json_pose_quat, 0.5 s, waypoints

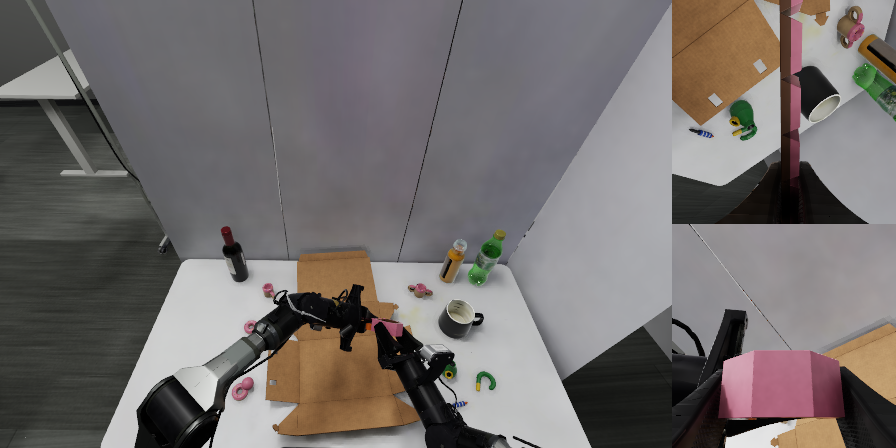R 293 -79 286, 91 40 5, 35 -71 -61, 55. L 338 -45 238, 27 -69 -67, 83 -19 53, 8. Camera -46 32 945, 71 2 -71, 3 -100 1
{"right": {"position": [0.293, -0.079, 0.286], "rotation": [0.370, -0.686, 0.083, -0.621], "gripper": 0.055}, "left": {"position": [0.338, -0.045, 0.238], "rotation": [0.398, 0.766, 0.497, -0.084], "gripper": 0.008}}

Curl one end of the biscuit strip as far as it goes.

{"right": {"position": [0.334, -0.133, 0.293], "rotation": [0.410, -0.641, 0.297, -0.577], "gripper": 0.049}, "left": {"position": [0.376, -0.090, 0.254], "rotation": [0.443, 0.771, 0.456, 0.034], "gripper": 0.000}}
